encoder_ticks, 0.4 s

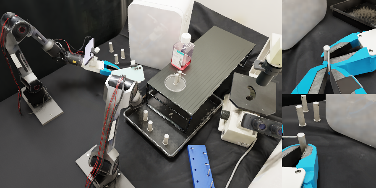R joints 24 123 -49 -40 -51 151, 422 79 19, 54 75 -38, 81 -58 0, 11. L joints 6 94 -21 54 -48 117, 386 103 55, 68 -57 -46, -64 -77 -1, 3. Camera -108 -562 904, 44 44 -79, 71 -71 0
2325,3446,1488,1594,1468,3761,11,2112,3119,1812,2664,1501,3378,3

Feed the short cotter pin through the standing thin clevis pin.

2323,3445,1489,1591,1467,3760,0,2114,3128,1810,2659,1494,3384,0
